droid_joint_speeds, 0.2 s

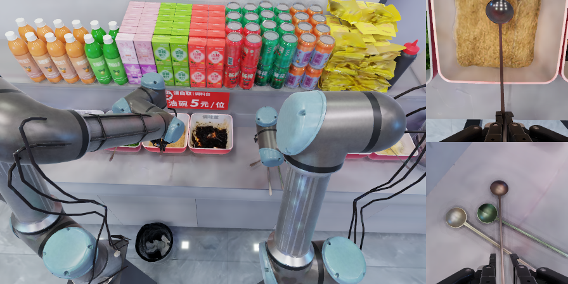R joints 93 -64 129 -162 -102 239, 479 -246 69, 13 -20 -97, -84 -55 0, 20. L joints 57 -75 118 -123 -96 148, 438 195 149, -20 0 -98, 1 -100 0, 7. Camera -132 1 1052, 56 -1 -83, 2 -100 3

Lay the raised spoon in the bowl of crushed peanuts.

[0.00, 0.00, 0.00, 0.00, 0.00, 0.00, 0.78, 0.01, 0.03, 0.01, -0.04, 0.00, 0.01, 1.00]
